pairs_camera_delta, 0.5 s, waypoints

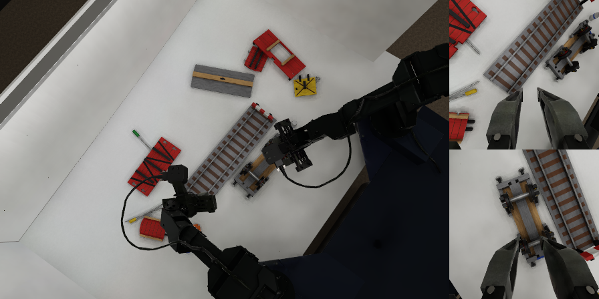R 162 17 1218, -34 30 89, -44 -89 13, 32. L -65 138 1176, 33 -14 93, 93 -12 -35, 23. Camera 1280, 0 -21 -98

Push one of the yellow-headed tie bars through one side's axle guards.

R: position x=-28 y=+13 z=+24 rotation rx=+3.6 ry=+6.4 rz=-22.3 grip=-1 | L: position x=-163 y=+54 z=-7 rotation rx=+12.3 ry=+0.9 rz=+26.1 grip=+1
